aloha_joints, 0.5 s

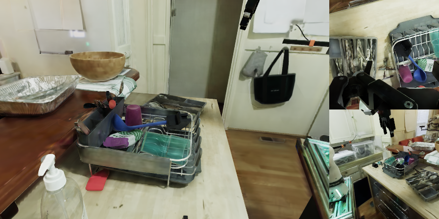R joints -1 -29 -19 -128 3 110 -21, 429 -131 451, 20 15 -97, -4 99 15, 84. Camera 385 621 465, 37 -82 -44, -91 -42 3
[-0.011, -0.505, -0.326, -2.237, 0.057, 1.912, -0.362, 1.00]

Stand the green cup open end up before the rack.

[0.071, -0.484, -0.260, -2.440, 0.131, 2.202, -0.350, 1.00]
